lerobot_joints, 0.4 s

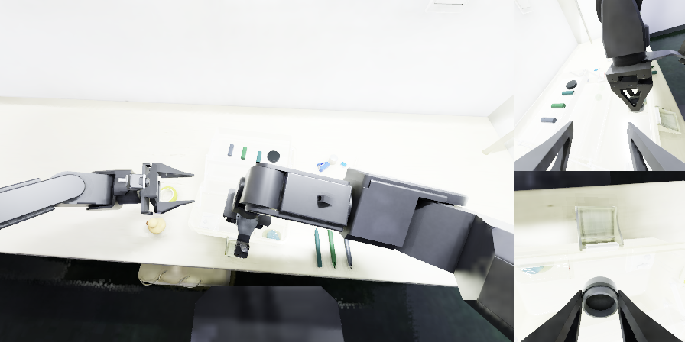R joints -38 6 77 -94 71 83 -20, 409 68 99, 3 24 -97, 15 96 24, 35. L joints 37 -59 -77 90 14 -25 36, 446 181 195, 16 -95 -26, -94 -7 -32, 54. Torso joints 25. Base. Camera 219 25 645, 52 1 -86, 0 -100 -1
{"right_j1.pos": -37.6, "right_j2.pos": 5.6, "right_j3.pos": 76.9, "right_j4.pos": -93.9, "right_j5.pos": 70.9, "right_j6.pos": 82.7, "right_j7.pos": -19.8, "right_grip.pos": 35, "left_j1.pos": 36.9, "left_j2.pos": -58.6, "left_j3.pos": -77.3, "left_j4.pos": 89.9, "left_j5.pos": 14.2, "left_j6.pos": -25.3, "left_j7.pos": 35.8, "left_grip.pos": 54, "t1.pos": 24.9, "forward.pos": 0.0, "left.pos": 0.0, "turn_left.pos": 0.0}

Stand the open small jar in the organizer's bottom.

{"right_j1.pos": -39.6, "right_j2.pos": -1.4, "right_j3.pos": 82.6, "right_j4.pos": -80.4, "right_j5.pos": 66.6, "right_j6.pos": 83.4, "right_j7.pos": -16.7, "right_grip.pos": 21, "left_j1.pos": 37.2, "left_j2.pos": -62.0, "left_j3.pos": -73.7, "left_j4.pos": 81.6, "left_j5.pos": 9.4, "left_j6.pos": -30.4, "left_j7.pos": 46.6, "left_grip.pos": 56, "t1.pos": 24.9, "forward.pos": 0.0, "left.pos": 0.0, "turn_left.pos": 0.0}
